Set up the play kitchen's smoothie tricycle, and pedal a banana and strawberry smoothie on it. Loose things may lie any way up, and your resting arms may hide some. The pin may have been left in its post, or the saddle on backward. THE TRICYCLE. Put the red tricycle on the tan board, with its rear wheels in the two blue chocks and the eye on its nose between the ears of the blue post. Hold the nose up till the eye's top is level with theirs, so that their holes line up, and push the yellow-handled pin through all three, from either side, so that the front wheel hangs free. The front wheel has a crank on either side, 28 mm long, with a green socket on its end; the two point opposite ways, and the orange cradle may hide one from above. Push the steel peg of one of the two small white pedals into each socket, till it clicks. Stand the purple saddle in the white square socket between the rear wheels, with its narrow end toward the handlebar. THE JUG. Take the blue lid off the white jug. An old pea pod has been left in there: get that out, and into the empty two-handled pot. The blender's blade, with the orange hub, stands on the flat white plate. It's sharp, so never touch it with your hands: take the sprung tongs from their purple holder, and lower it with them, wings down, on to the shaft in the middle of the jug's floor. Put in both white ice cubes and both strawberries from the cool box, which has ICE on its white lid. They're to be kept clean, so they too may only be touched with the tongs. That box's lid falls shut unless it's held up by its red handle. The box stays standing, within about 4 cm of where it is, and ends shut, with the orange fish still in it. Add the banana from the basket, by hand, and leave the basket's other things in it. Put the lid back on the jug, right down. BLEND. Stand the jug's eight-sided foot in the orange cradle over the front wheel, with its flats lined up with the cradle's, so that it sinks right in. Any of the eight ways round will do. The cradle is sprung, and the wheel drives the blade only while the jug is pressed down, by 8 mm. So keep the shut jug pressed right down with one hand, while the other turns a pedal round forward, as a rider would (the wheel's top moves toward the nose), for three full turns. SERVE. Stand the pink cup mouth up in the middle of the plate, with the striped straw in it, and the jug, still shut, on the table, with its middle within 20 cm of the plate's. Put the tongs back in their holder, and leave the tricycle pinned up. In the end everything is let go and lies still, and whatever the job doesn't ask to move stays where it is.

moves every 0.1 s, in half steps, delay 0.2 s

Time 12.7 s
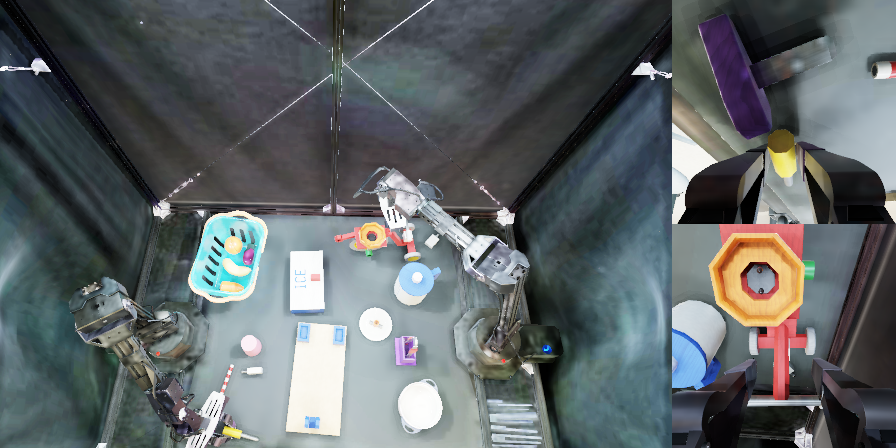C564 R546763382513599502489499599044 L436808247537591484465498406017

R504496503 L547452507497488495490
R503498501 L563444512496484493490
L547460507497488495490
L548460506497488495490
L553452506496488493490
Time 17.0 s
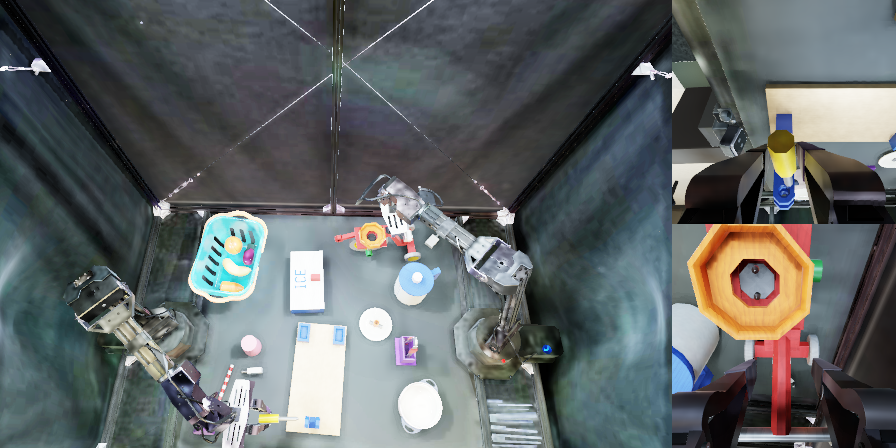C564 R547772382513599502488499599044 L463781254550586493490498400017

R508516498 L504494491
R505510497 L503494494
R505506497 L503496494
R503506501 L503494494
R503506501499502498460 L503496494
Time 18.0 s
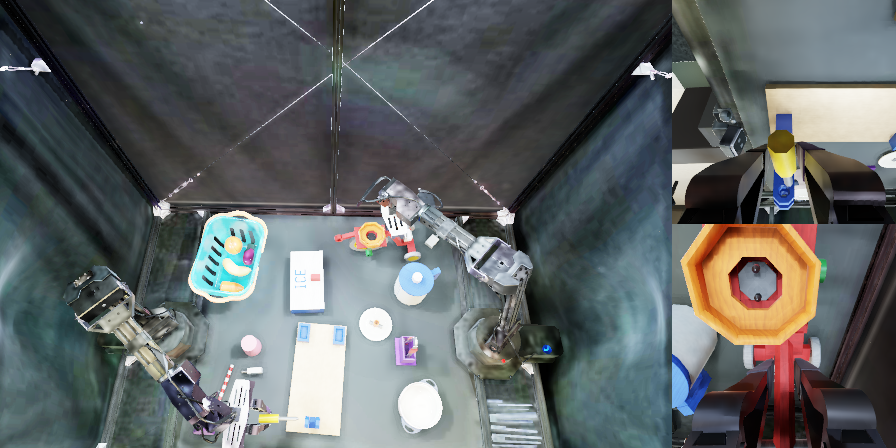C564 R548774382513599502488499599015 L463781254550586493490498400017

R501506502 L503496494
R503506501 L503496494
R503506501 L504494495
R503506501 L503496494
R503508501 L503494494
R500506500 L503496494
R503508501 L503496494
R503508501 L503496494
R503506501 L503496494
R502506499 L503494494
R503506501 L503494494
R502506499 L502496495
R503506501 L503496494
R503506501 L503496494
R500476500 L502496495
R499444498 L503498496
R471426483500486500490 L500498496
R445426463500474500490 L502498495
R429442449500468500490 L503498496
R426458444500466500490 L502498495
R437470452499470498490 L503496494
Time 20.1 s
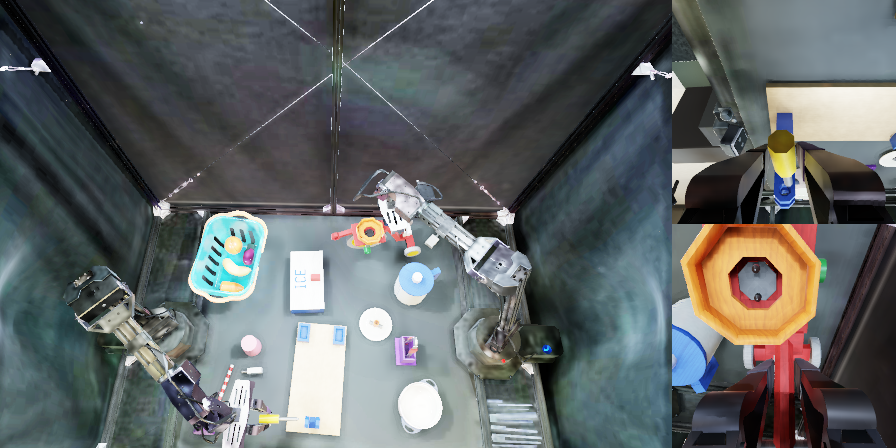C564 R543762379512599503480499598015 L463781254550586493490498401017

R441476452499472498490 L502498495
R442478449499472498490 L503496494
R444480448500472500490 L503498496
R441484443500470500490 L503496496
R442486440500470500490 L502498495
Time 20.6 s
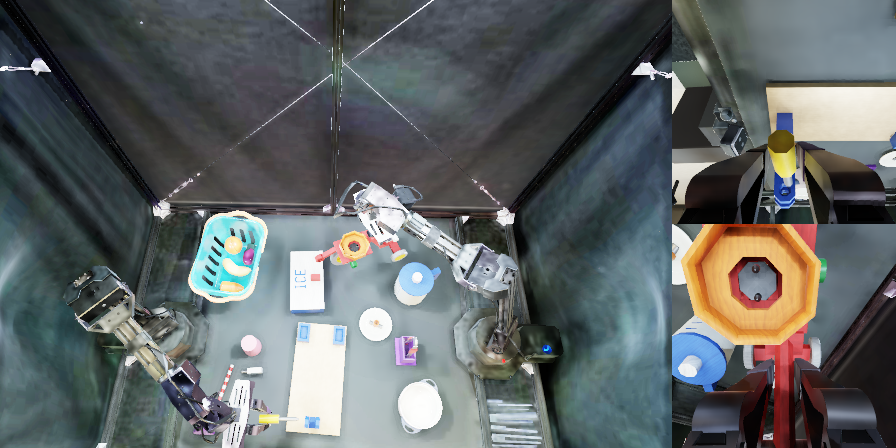C564 R530755368511599505458500591015 L463781254550586493490498401017

R447490442500472500490 L502498495
R447490437500470500490 L503498496
R448492435500470500490 L502498495
R451492435500472500490 L502498495
R453494432500472500490 L503496496
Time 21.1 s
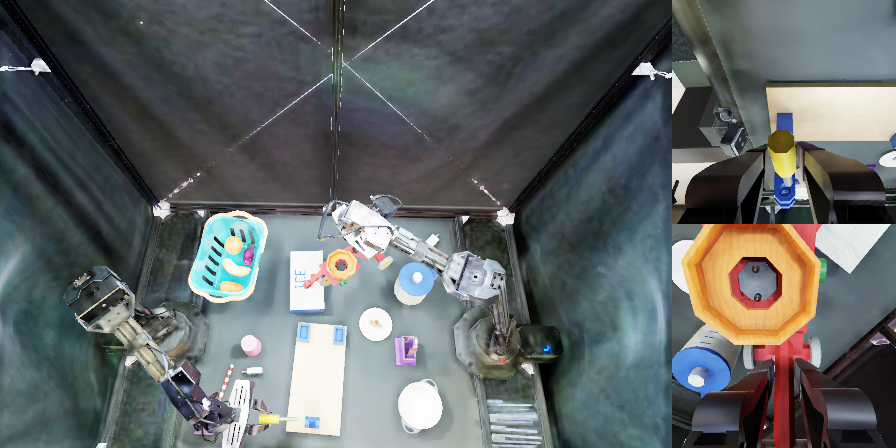C564 R518752355509599507439500579015 L463781254550586493490498401017

R454492429500470500490 L503498496
R457494430500472500490 L503498496
R460494426500472500490 L503496496
R460494424500470500490 L502498495
R462496427500472500490 L503496494
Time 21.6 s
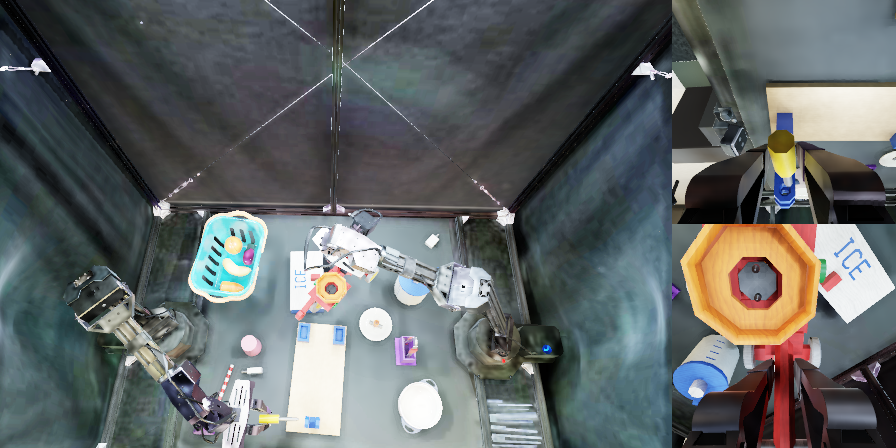C564 R509750340507599508424500565015 L463781254550586493490498401017

R465498424500472500490 L503496496
R468498422500472500490 L502498495
R471498423500472500490 L502498495
R474500419500472500490 L502496495
R475502418501472502490 L503498496
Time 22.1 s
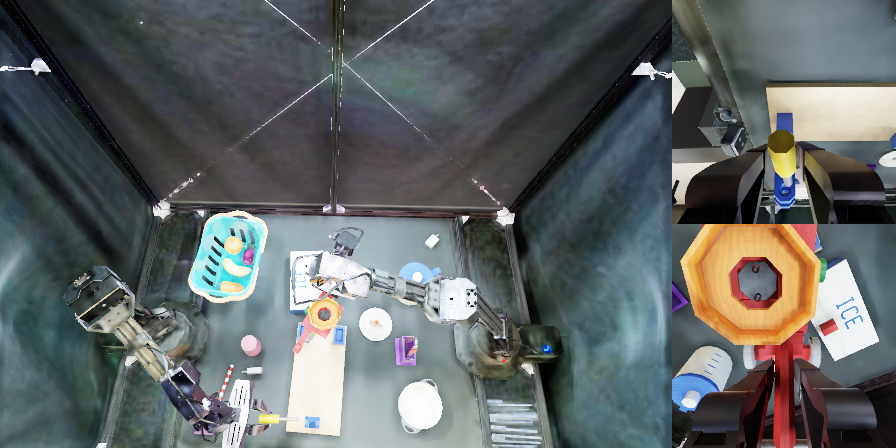C564 R501749325505599509412500547015 L463781254550586493490498401017

R477504422501474502490 L502498495
R480510418501472502490 L502498495
R481514420500472500490 L502496495
R484514425500474500490 L502498495
R490512446500484500490 L503498496
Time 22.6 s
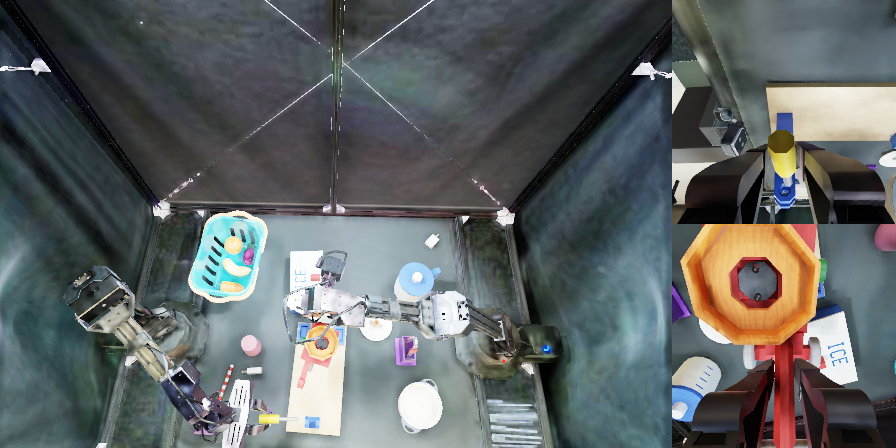C564 R497749308503599510404500528015 L463781254550586493490498401017

R494510458501488502490 L502498495
R495514464501488502490 L502498495
R498514465500488500490 L502498495
R500506466500488500490 L502498495
R500500470499490503490 L502498495
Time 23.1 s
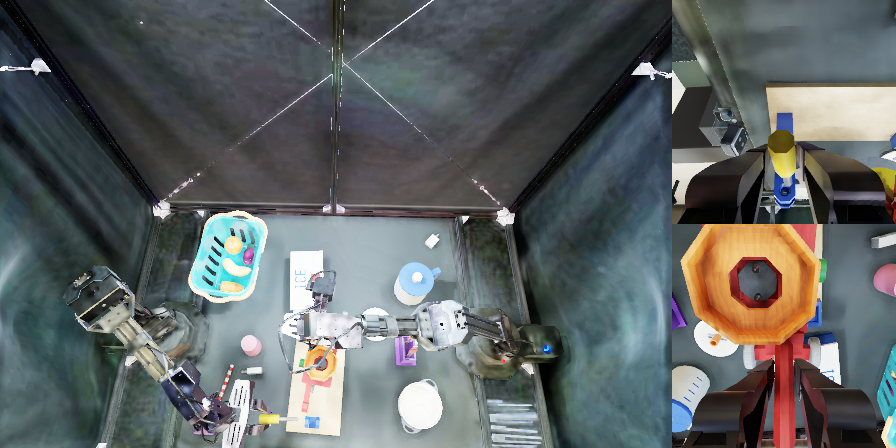C564 R495754298502599510401500516015 L463781254550586493490498401017

R501500477499492503490 L502498495
R502500478499494503490 L502498495
R503496480501494502490 L502498495
R504494478501494502490 L502496495
R503494480499494503490 L501498497
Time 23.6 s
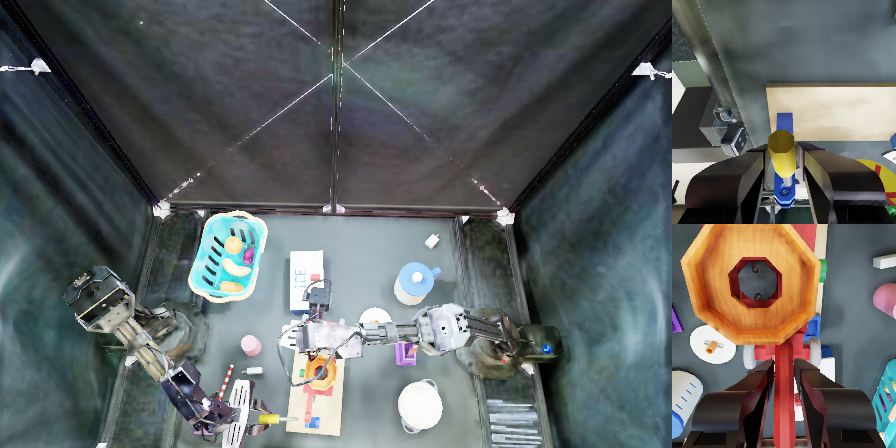C564 R494756293502599510401501511015 L463781254550586493490498401017

R504494487 L501498497
R504490491
R504488495
R504484495
R506486495
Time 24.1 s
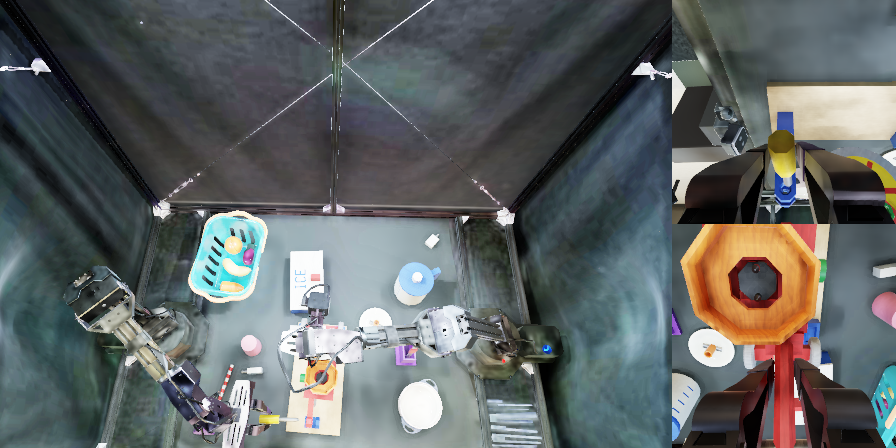C564 R494757291501599510400500509015 L463781254550586493490498401017

R506486495
R503488494
R504488495
R504488495
R505488493
R503486494
R504486495
R503486494
R503488494
R503486494
R504486495
R505494493503496505490 L506500499499498507490
R505500493505496506490 L511498499499498512490
R506500490505496506490 L510500502499498512490
R506494490 L512498505500496513490
R503490494 L511498503501498515490
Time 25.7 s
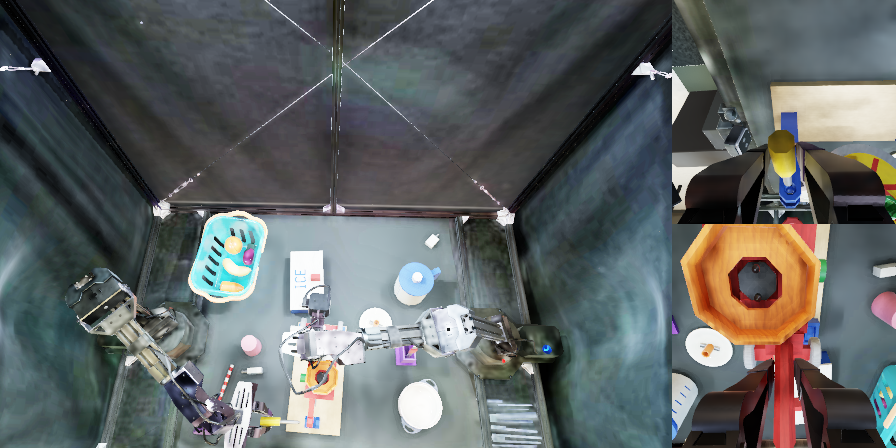C564 R494759291500599512400499508015 L464780253547588493489498401017

R503494496 L509498504499498512490
R502500499498500501490 L505500504499496507490
hold
R503496501
R503494501 L499500503
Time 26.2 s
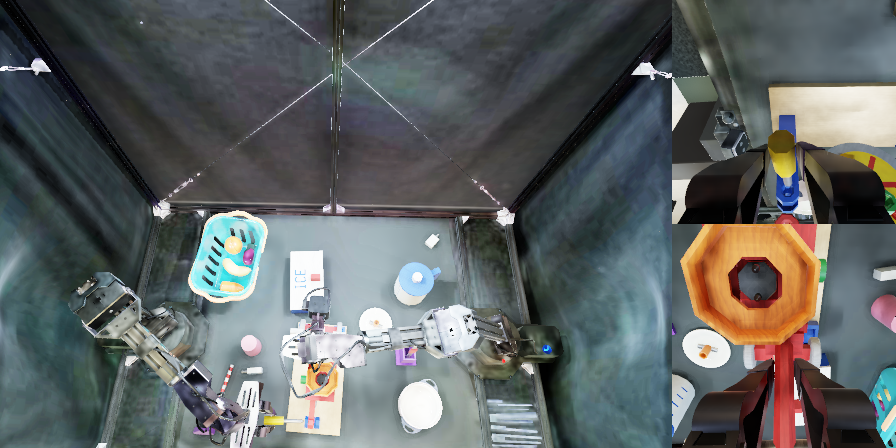C564 R494760290500599512400499506015 L466780253541591493490497401017

R504492503
R503492501
R503492501
R503492501
R503492501
R503492501
R502492499
R503494501
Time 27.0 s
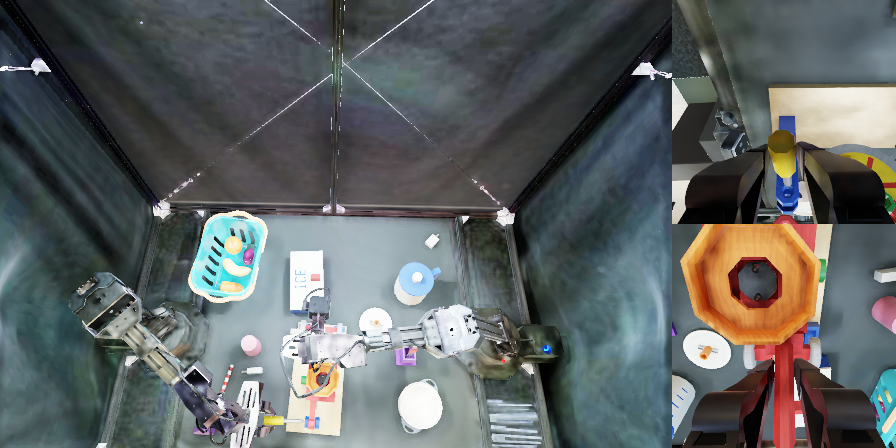C564 R494760290500599512400499506015 L466780253540591494490497401017

R503492501
R503492501
R501494502
R502494499
R500494500
R502496499 L504498498500502500490
R504502498502500504490 L511498499
R504512498 L514498497
R502520499 L519496497499504498490
R501514497 L513498495
R501510497504500503490 L512498496
R501508497 L513496495
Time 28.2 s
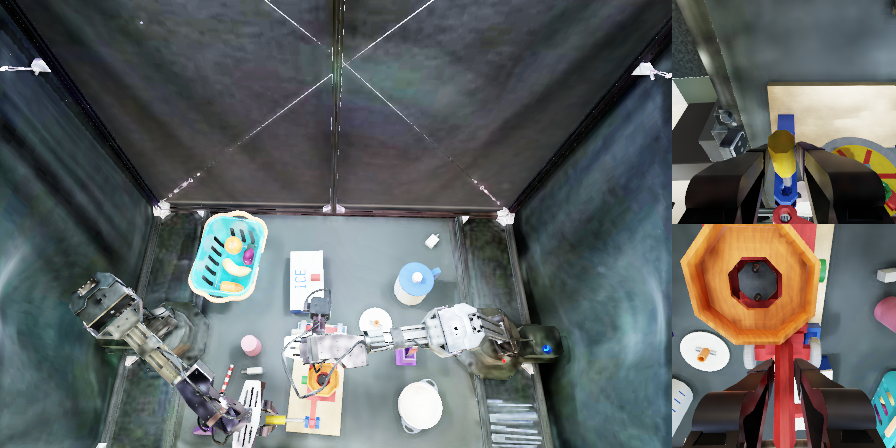C564 R494763290499599512400498506015 L467780253540592493490497401017

R502510495 L513496495
R501508493 L512498498
R501502493 L511496499
R501496493 L510496497501500497490
R500500496500500500490 L510496497
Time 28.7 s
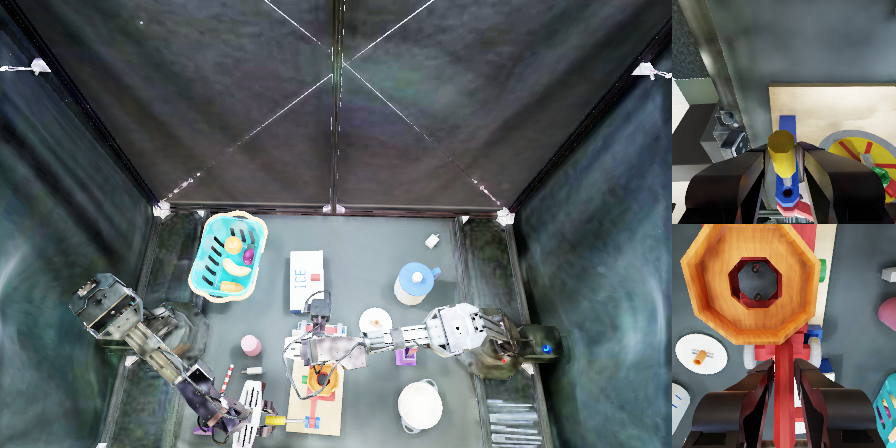C564 R494767291499599513400498506015 L467780253539592493490496401017

R500506496 L511496499
R500506496 L510498502
R501506497 L509498500
R502502495 L511496499
R500502496 L509498500
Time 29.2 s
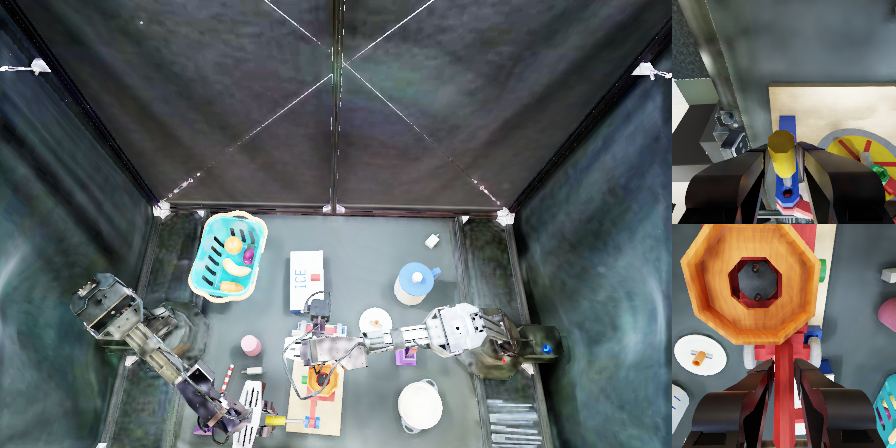C564 R494767291499599513400498506015 L467780253539592493490497401017

R500502496 L511496499
R500502496 L509498500
R500502496 L511496499
L509498500
L510498502
L509498500
L510498502
L511496499
L511496499
L510498502
L510496502
L509498500
L509498500
L509498500
L511498499
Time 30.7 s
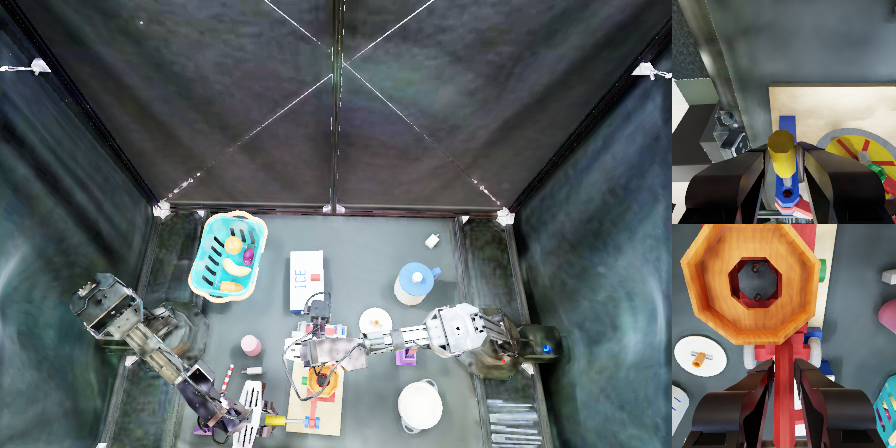C564 R494767290499599513400498506015 L467780253539592493490497401017

L502498499
L496498500
L491500500502502499490
L486496503
L483492502502502499490
L485494501
L486500498
L492502497
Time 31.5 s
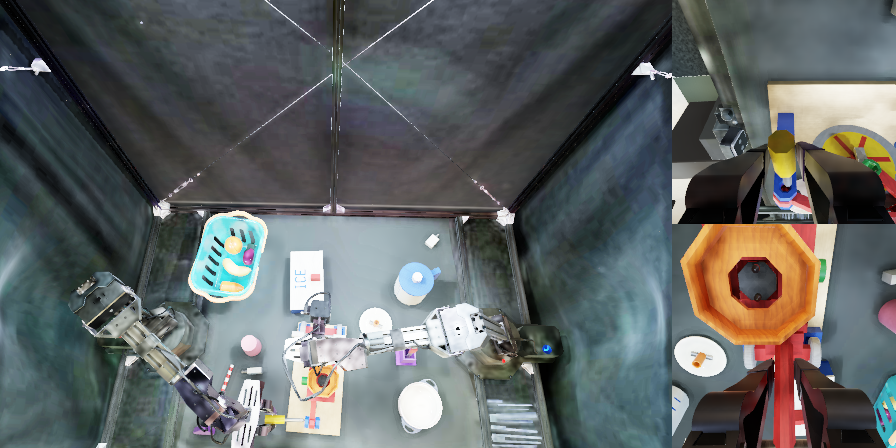C564 R494768290499599513400498506015 L466779254540591493490497401017

L495502498
L496502497
L496502497
L495502496
L497500495
L495502496
L496502497
L495502496
L495502496
L497500495
L495502496
L496504497
L495504496
L497500495
L495502496
L495502496
L495502496
L498502496
L495504496
L495504496
L495504496
L497500495
L495504496
L497502495
L495502496
L499502489
L501504484501504497490
L499502480
L498502483
L497500486
L496500493
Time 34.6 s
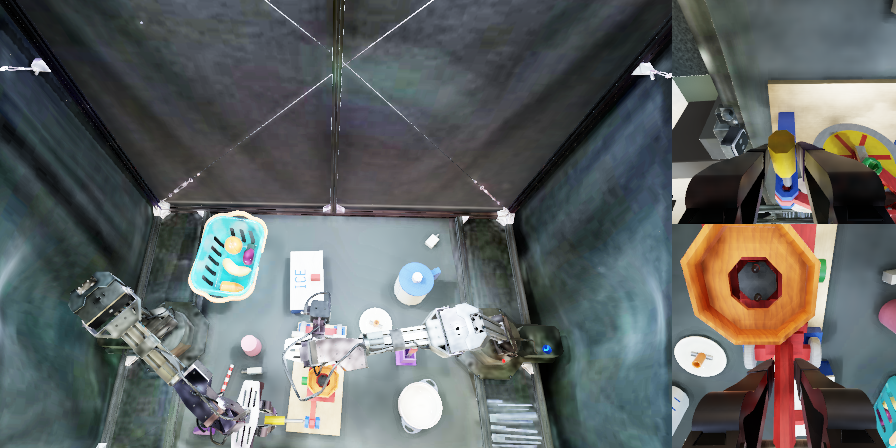C564 R494768290499599513400498506015 L467779253541591493489498401017

L496500497501500502490
L496500497
L496500497
L497500495
L497498495
L497500495
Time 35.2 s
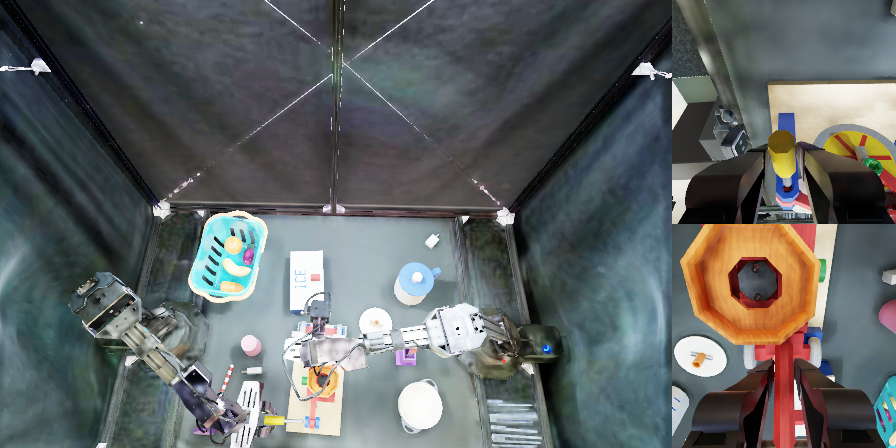C564 R494768290499599513400498506015 L466779253541591494489498401017

L497500495
L498500496
L497498495
L499498494
L497498495
L499500494
L499498494
L497498495
L496500493
L501502493
L508502494498502501490
L512502494
L512502494
L509500495
L503500494
L500500496
L499500498
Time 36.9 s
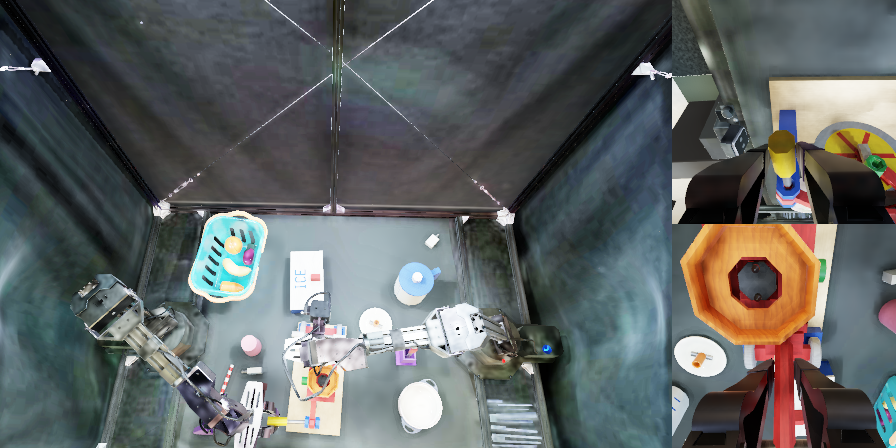C564 R494768290499599513400498506015 L468779253540591493490497401017

L496500497
L498500496
hold
hold
L498500496
hold
hold
L496500497
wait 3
L505502497
L512502498
L514504497
L516504496
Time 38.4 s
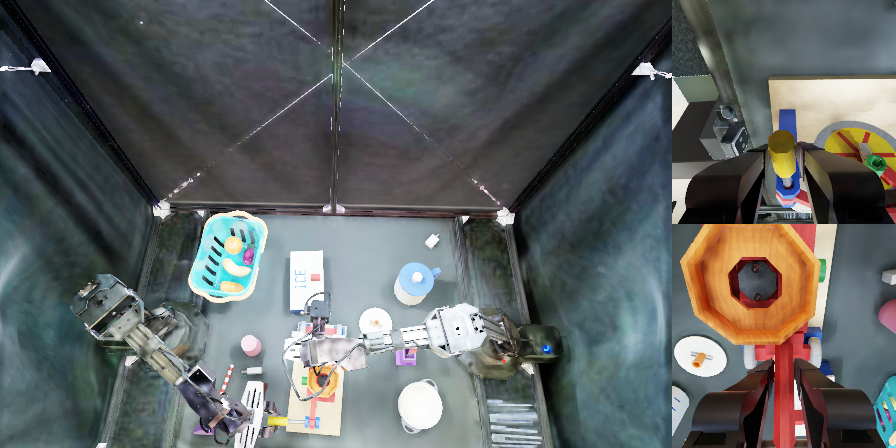C564 R494768290499599513400498506015 L469779253540591493489497401017

L516504496
L517502493
L513502495
L509502495
L504502495
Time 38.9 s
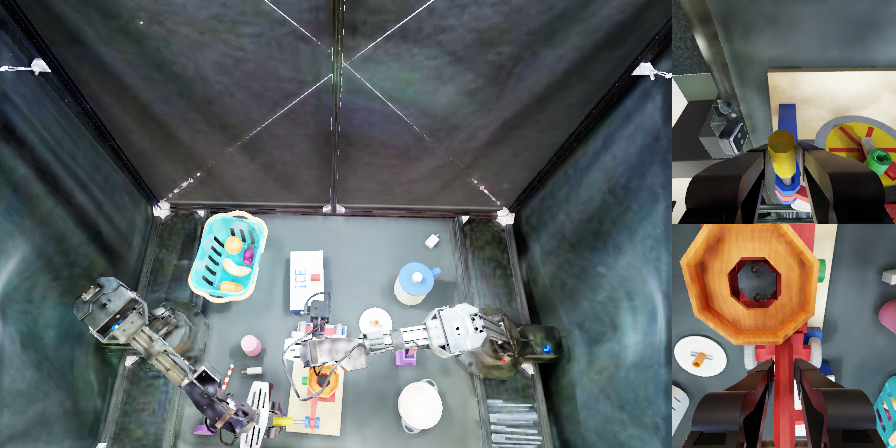C564 R494768290499599513400498506015 L472779253540591493489497401017

L503498496
L499500498
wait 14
R500500500499504498490 L510500497
R497500499499506498490 L521502496
R496500500500506500490 L527502495
R497502499 L524500494
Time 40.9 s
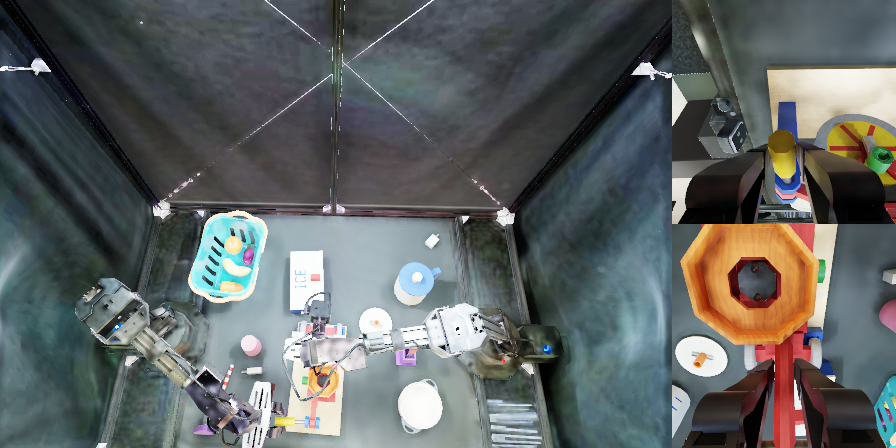C564 R494767290500599513400499507015 L473779252540591493489497401017

L522500495
R497504499 L524496494
R496504502 L529494496
R496502502 L529490496
L527488495
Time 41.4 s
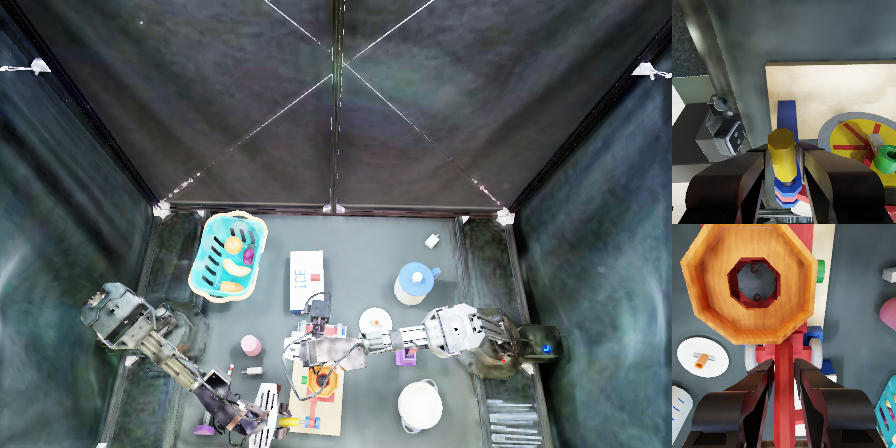C564 R494767290500599513400499508015 L476781252538592494489498401017

R498504501 L521488496
R499504503 L520486499
R501504502500498500490 L518484500
R501504502500498500522 L518484500497498495490
R501502502500498500522 L519486502
R504502503502500499518 L517486502
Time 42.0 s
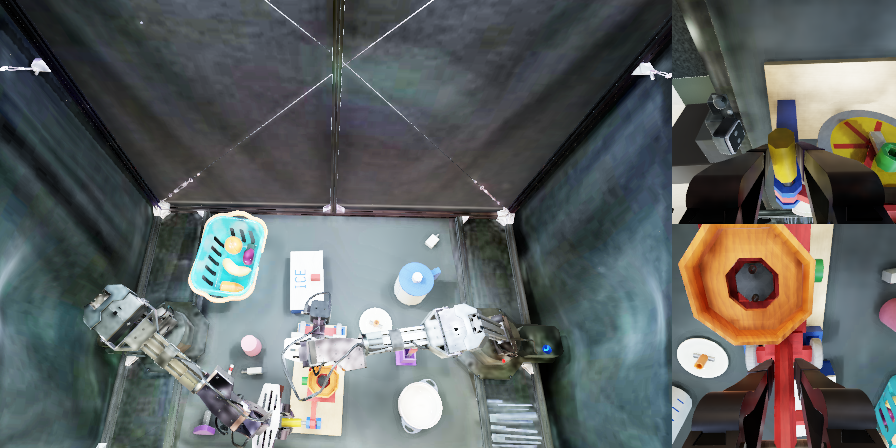C564 R494767290499599513400498508016 L477781252538592494489498401016

R505500502 L516486501
R505502502 L516486501
R505502502 L516486501
R506502499 L516486501
R504502500 L516486501497498495524
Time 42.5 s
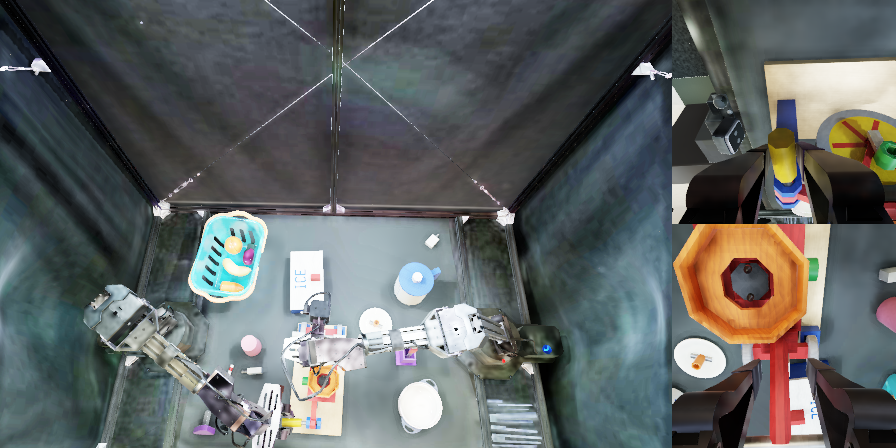C564 R493767290499599513400498508035 L477781252538592494489498401016

R504500500 L518484500497498495524
R504500500 L516486501499498494519
R504500500 L508494507
R504500500 L506496508
L505496506
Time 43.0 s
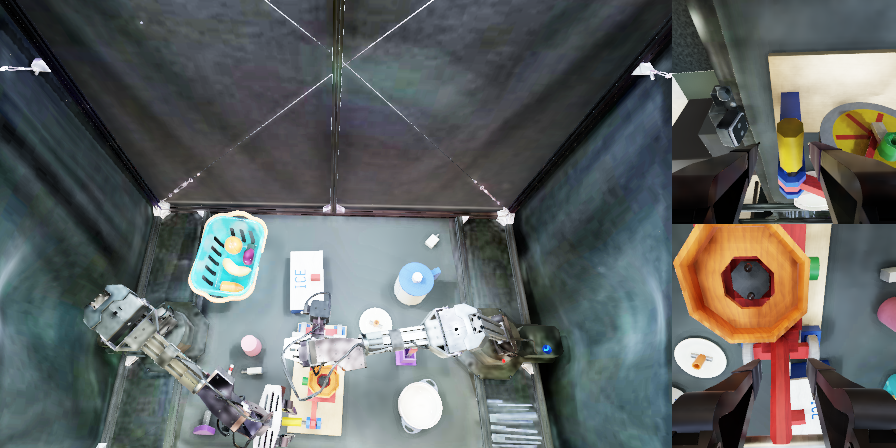C564 R493768290499599513400498508035 L479780251540591493489497401039

R504500498 L505498506
R504500500 L504496507
L504498507
R504500500 L504500507
R504500500 L504496507
R504502500 L504498507
L504500507
L504498507
L504498507
L504500507
L504498507
L504496507
L504496507
L504496507
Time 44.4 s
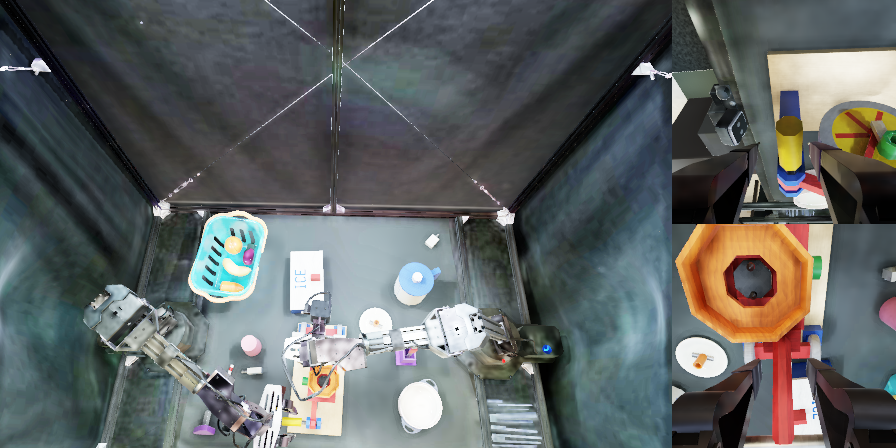C564 R494768290499599514400498508035 L479779251540591493489497401039

R501470493 L499484507
R501440488499498503500 L493470508
R498434488 L489462506
R507432492499500512500 L484452504
R514426497498502519500 L481448503
R535440516497510515506 L473458500497500499500
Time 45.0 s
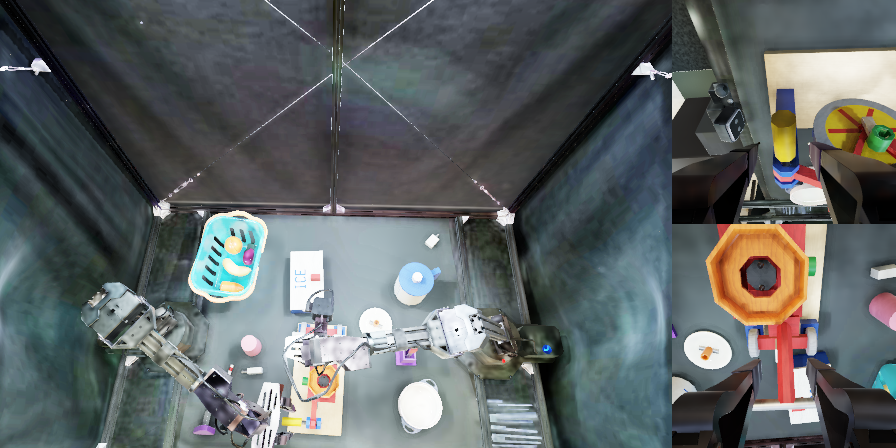C564 R495758289497599513400496508035 L478776252540591494490498401039

R552468536497516506506 L467474501
R562496551496518500500 L462486500496502500500
R539504545497514499500 L470500502
R539508545497516499500 L462512504497500504500
R548516545495516498500 L449522502496500502500
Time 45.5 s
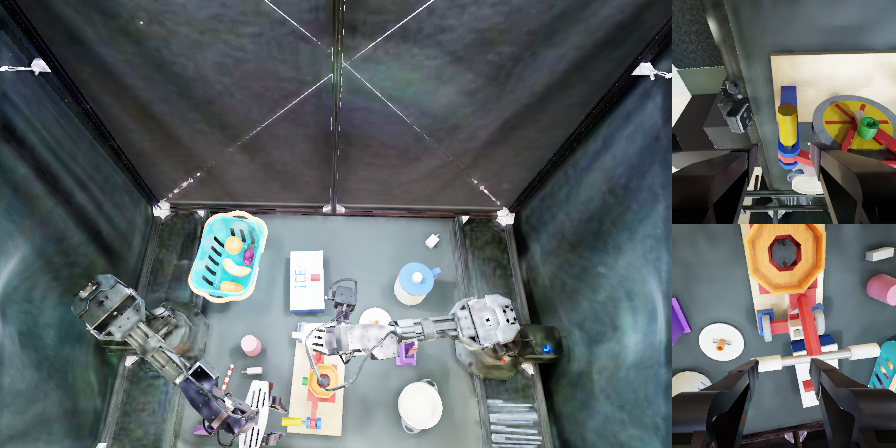C564 R504749294491599512402489515040 L472769252541591492489496401039

R559516553495518498500 L437528501495500503500
R540514542496516497500 L455522501
R539516541496514497506 L455524505496500502500
R547522543494516497506 L449526506496500500500
R557524554494520497500 L438530503494502501500
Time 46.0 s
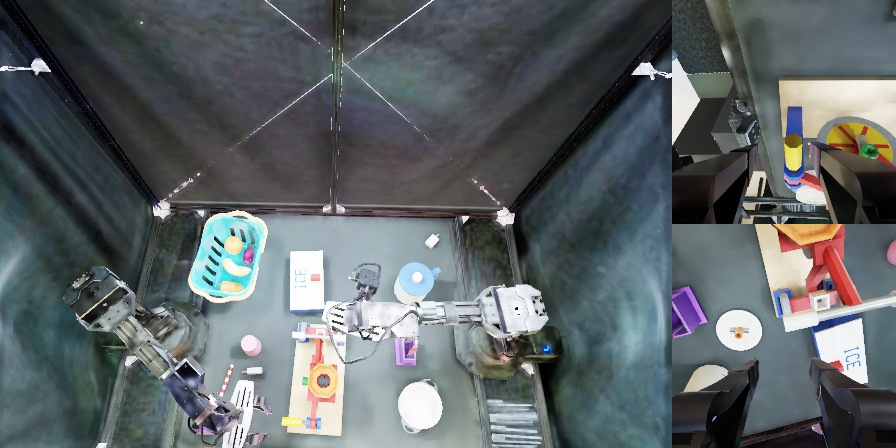C564 R514749303491599510404489526041 L463772251540591488489492401039

R538520543496516497500 L456524502
R541522540495514496500 L457524504
R548524540494516497500 L450528503497500504500
R557528554494520497500 L438532503496500502500
R537524541495514496500 L457526504
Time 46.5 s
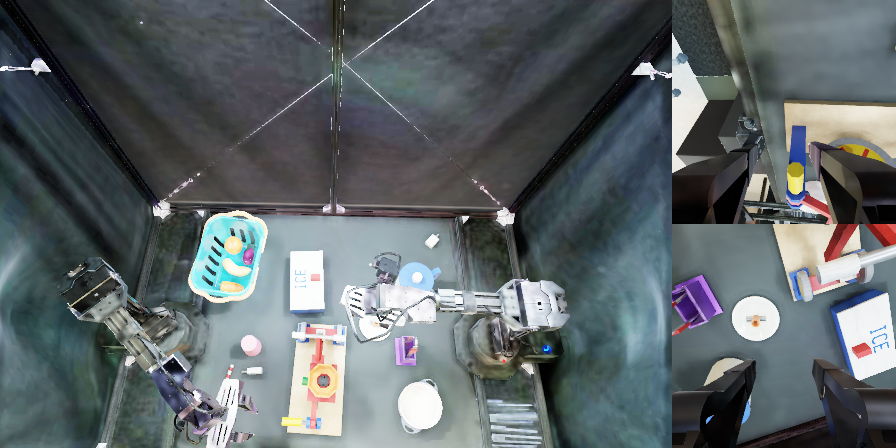C564 R525752311493599508407490536045 L454776251540590484488488401039

R538526539495514496506 L456526502498502501500
R548528540495514494506 L451530505496500502500
R557528554494518497500 L439534505495502503500
R537526541495514496500 L457526504
R538528539495514496500 L458528506
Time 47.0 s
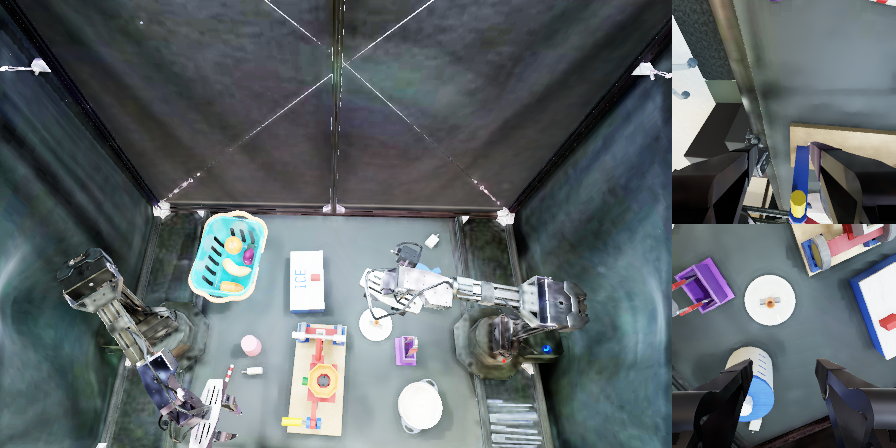C564 R536754320493600505412492547050 L443780251540589480488483402039

R545532540495514494500 L451530505498500501500
R557532554493518495500 L439536505496502502500
R539528541495514494500 L457526504
R537530537495514494500 L456528507499502503500
R544536540493514495500 L452532507
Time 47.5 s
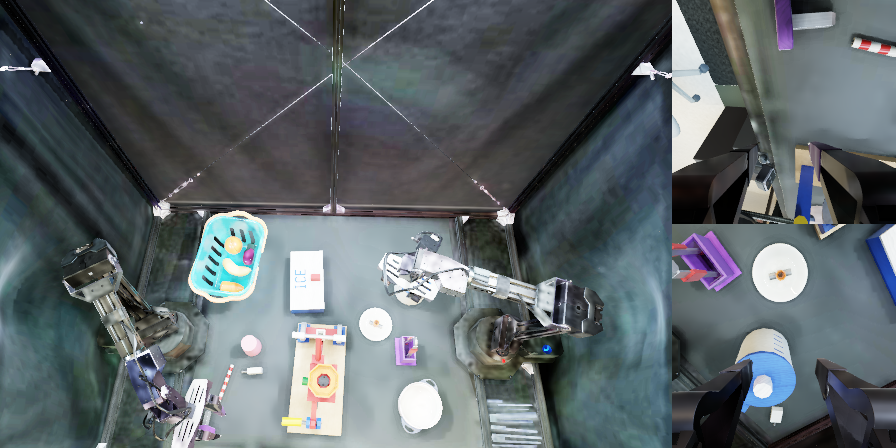C564 R547757329494600504418493557051 L433784250540588475487479403039

R551538550493516495500 L444534504498502501500
R539530541494514497500 L458528506
R531532529495510496500 L465526507
R525532523493508495500 L471526508501500502500
R524534524493508495500 L471526508
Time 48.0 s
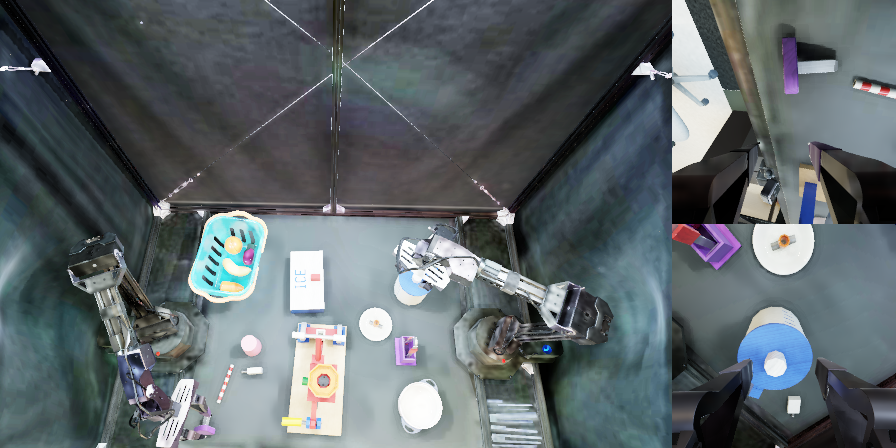C564 R556761337495600502424495564051 L423787249539588472487475404039

R522528525495508496500 L475524508
R516526519495506496500 L480520508
R513524516495504496500 L482518509503500501500
R512524514495504496500 L485520510
R511524512495504494500 L486520512
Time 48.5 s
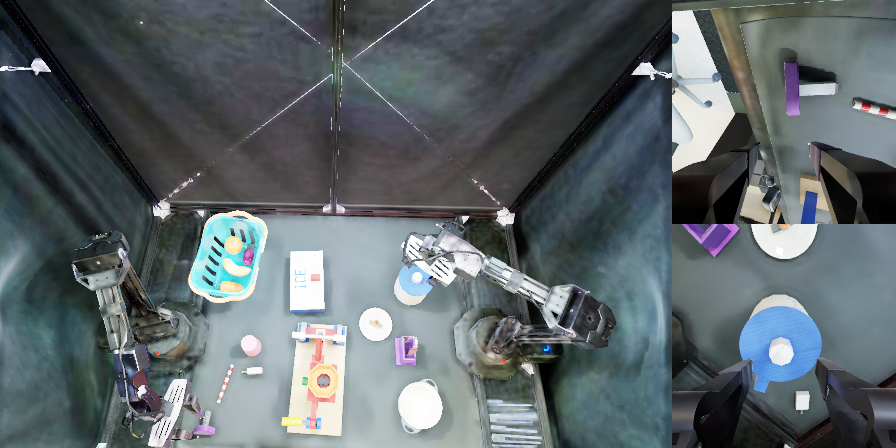C564 R561764341495600501427496568051 L418790249538587470487473405039

R511522512495504494500 L487520509503502501500
R511522512494504497500 L487518509
R506520512495504496500 L490516507
R502518508495504496500 L495514507
R500514504495502496500 L498514510
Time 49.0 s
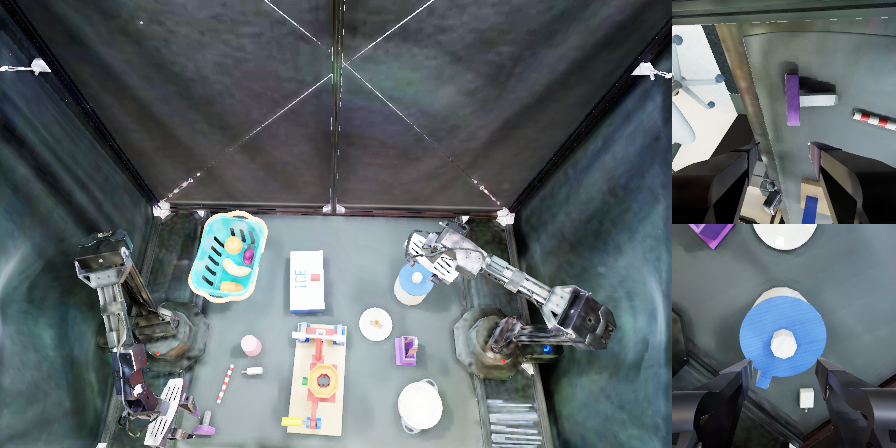C564 R564766343495600500428496570051 L415791249538587468487471405039

R497516504495500496500 L498514510
R497516504495500496500 L498516513
R499516503495502496500 L498514510
R497516504495502496500 L498514510
R497516504495502496500 L497512508
R500516504495500496500 L498514510
R500516504495500496500 L498514510
R500516504495502496500 L498514510
R497514504495502496500 L498514510
R497514504495502496500 L498514510
R500514504495502496500 L498512510
R500516504495502496500 L498514510
R497514504495500496500 L498514510
R499514503495502496500 L498514510
R500516504495502496500 L497514508
R499516503495500496500 L498514510
R499516503495502496500 L498514510
R499514503495502496500 L500512509
R499514503495502496500 L498514510
R500514504495502496500 L498512510
R499514503495502496500 L498512510
R499514503495500496500 L498512510
R500514504495500496500 L500514509
R499514503495502496500 L500514509
R499514503495502496500 L499512507
R499514503495502496500 L499510507
R500514504495502496500 L499510507
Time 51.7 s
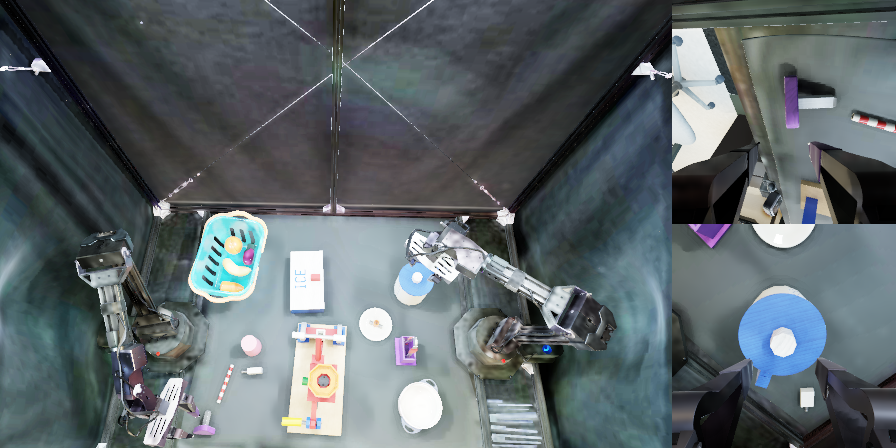C564 R564766344495600500429496570051 L415791250538587469486472405039

R500514504495502496500 L507534505
R499516503495500496500 L515552503507500501500
R499514503495502496500 L518558504508498503500
R500516504495502496500 L515540508507496501500
R497514504495502496500 L513534507505498502500
R499514503495502496500 L511534503
R499514503495500496500 L513536504
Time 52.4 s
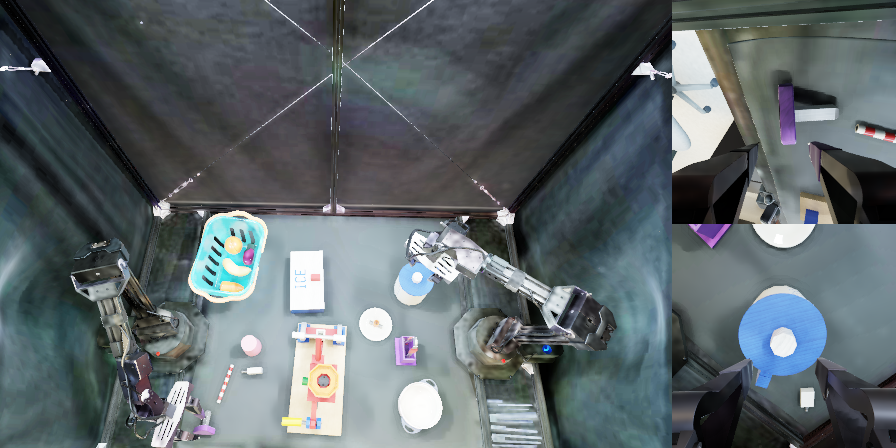C564 R564766344495600500429496570051 L417798248538588470486474405039

R498514505495502496500 L512530505
R499514503495502496500 L510528506503500501500
R498514505495502496500 L508524507
R499514503495500496500 L507520510
R499514503495502496500 L504514512
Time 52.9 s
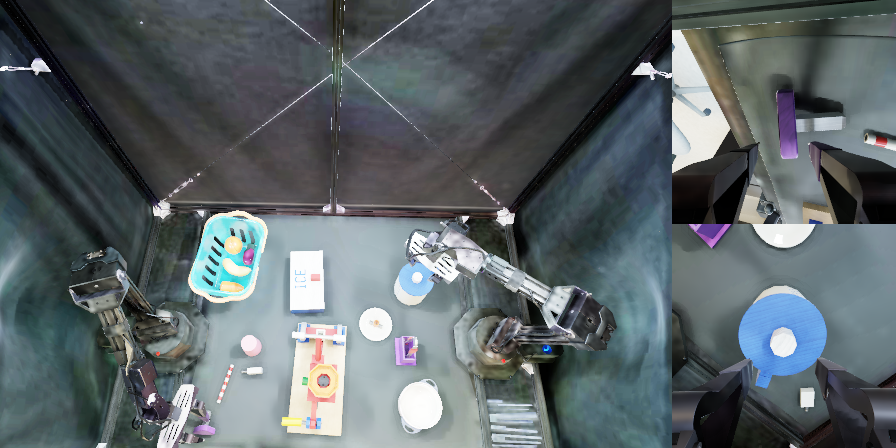C564 R564766344495600500429496570051 L419803247537588470484474405039

R499514503495502496500 L501504506500498500500
R497514504495502496500 L501500502
R499514503495500496500 L499502503500500500461
R498514505495502496500 L500502504500500500461
R498514505495502496500 L499502503498500501475
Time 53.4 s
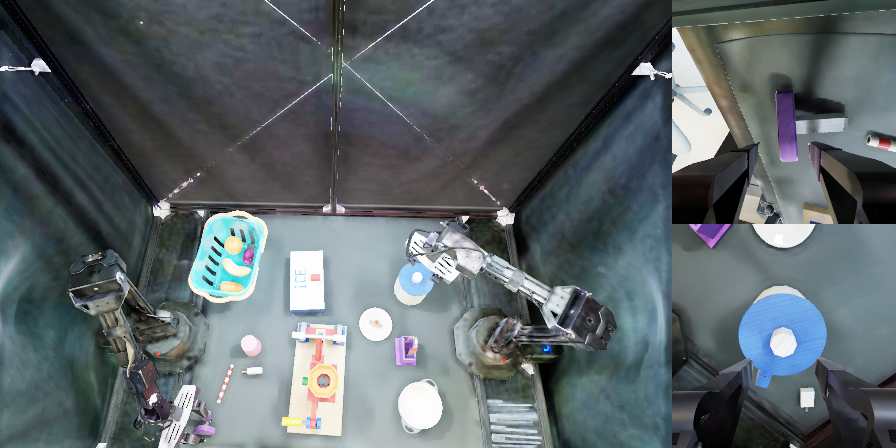C564 R564766344495600500429496570051 L420804247538588470484474405032

R500514504495502496500 L500504504501500502487
R497514504495502496500 L501506506503498501487
R497514504495502496500 L499506507503498501487
R500514504495502496500 L501504506
R498514505495502496500 L501504506
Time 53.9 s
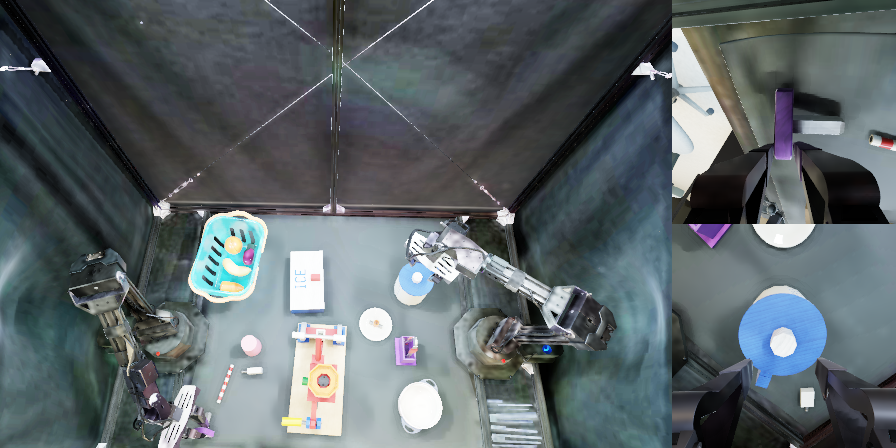C564 R564766344495600500429496570051 L419803246537587469484473405013

R499516503495502496500 L501506506
R497514504495502496500 L500504504
R499516503495500494500 L501506506
R499514503495500496500 L500504504
R499516503495502496500 L500504504
R500514504495502496500 L500504504
R499514503495502496500 L500504504
R499514503495502496500 L502504504
R497514504495502496500 L500504504
R499514503495500496500 L500504504
R497514504495502496500 L500504504
R497514504495502496500 L500504504
R498514505495502496500 L502504504
R500514504495502496500 L507470505496496502490
R497514504495502496500 L513438507494492501490
R498514505495502496500 L533436516482478500490
R498514505495502496500 L546450523476468501490
R498514505495502496500 L557464531470464500490
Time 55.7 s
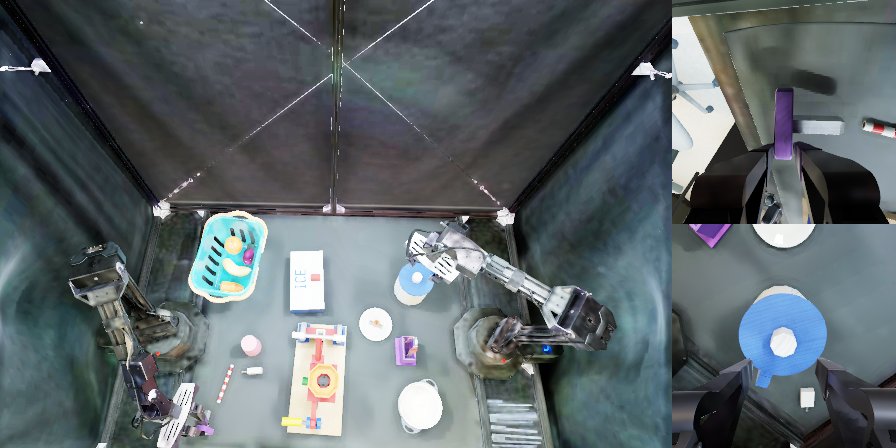C564 R564766344495600500429496570051 L421798248538587468486471405013

R499514503495502496500 L557472536470462500490
R499516503495502496500 L555476541470462500490
R497514504495500496500 L553476542471464497490
R499516503495502496500 L551476546471464497490
R500514504495502496500 L550478548472464494490
